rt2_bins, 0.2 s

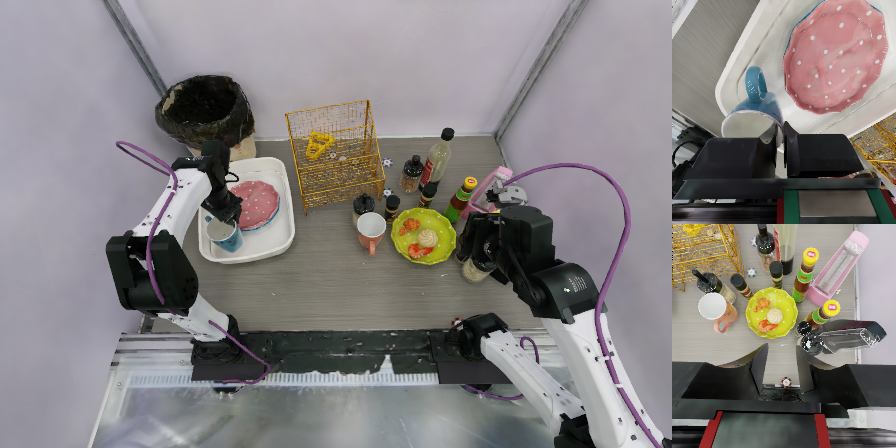R 199 -280 238, 82 0 -58, 0 -100 0, 43. L 319 323 133, 20 26 -94, 82 -57 1, 6. Camera -119 17 849, 51 2 -86, -1 -100 -3

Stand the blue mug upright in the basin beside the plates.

0 128 128 128 128 128 128 129 128 128 128 128 128 128 255
